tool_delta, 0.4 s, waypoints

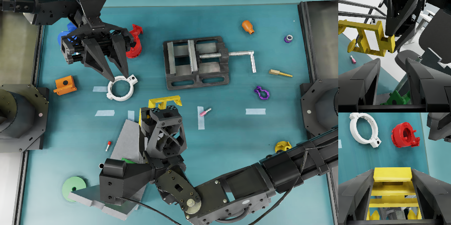R -61 456 90, -45 55 70, 15 -73 67, 40. L -115 445 186, 54 -6 -84, -75 -49 -45, 28. Camera 673, -2 97 23, 100 2 0

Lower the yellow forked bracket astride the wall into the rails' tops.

R541527498482521498488 L504501502499499502501
